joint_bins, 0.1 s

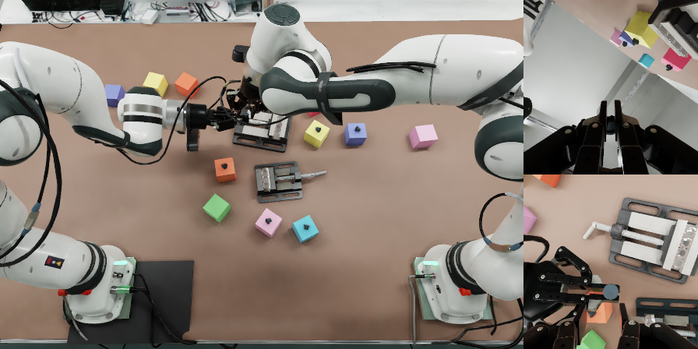R joints 28 30 30 -91 -5 129 52, 412 81 234, -3 26 -96, 7 -96 -26, 38. L joints -14 19 -13 -136 -108 114 -59, 420 87 187, 2 -99 -17, 82 12 -56, 11. Camera -85 24 1035, 36 1 -93, 0 -100 -1

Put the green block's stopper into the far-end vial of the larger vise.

129 128 127 128 129 129 126 111 127 128 129 128 128 128 158 29
